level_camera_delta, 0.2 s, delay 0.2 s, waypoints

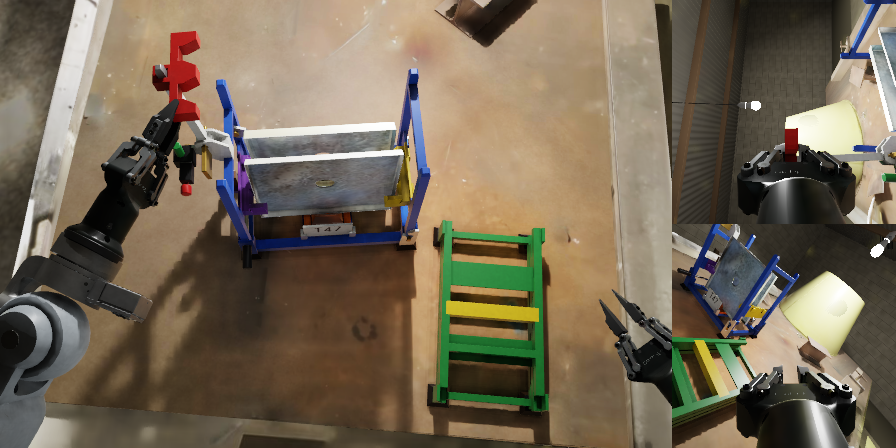R 405 928 197, -41 28 87, 61 -62 49, 21. L -190 675 371, 44 -4 90, 5 100 2, 20. Camera 1149, 0 95 32, 100 0 0

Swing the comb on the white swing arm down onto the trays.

R501499500501499499499 L552507502498500535480
